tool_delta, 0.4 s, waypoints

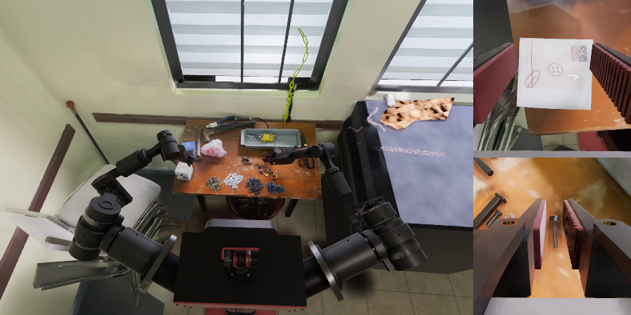R 149 1251 755, -52 77 37, 58 1 81, 15. L -291 1179 685, 0 98 22, 99 4 -16, 61. Camera 1271, -1 85 52, 100 1 0

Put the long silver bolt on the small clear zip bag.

R500500500499499501485 L493440439499493494501
